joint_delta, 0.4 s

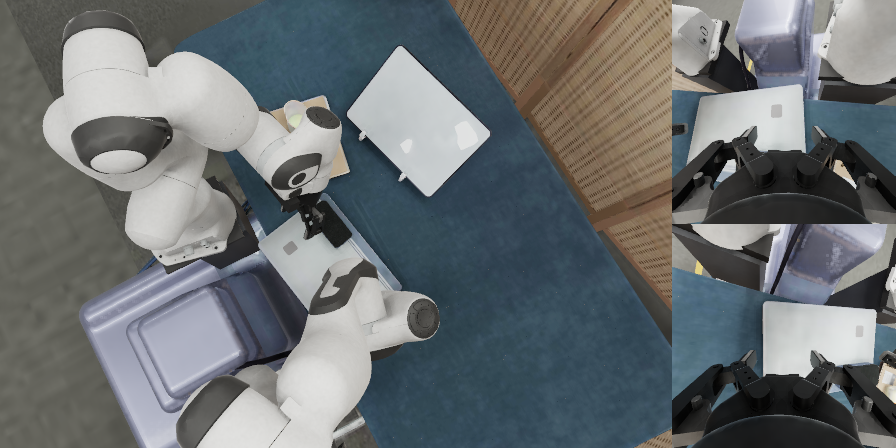R joints 12 -11 14 -172 39 149 111, 230 -114 64, -22 21 -95, -20 94 26, 85. L joints -41 -12 28 -174 -29 141 139, 187 128 64, -39 -32 -87, -20 95 -26, 85. Camera 157 -130 1369, 8 16 -98, 89 -45 0

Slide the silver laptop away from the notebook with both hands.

R504539502507527530474500 L470541513507445521546499
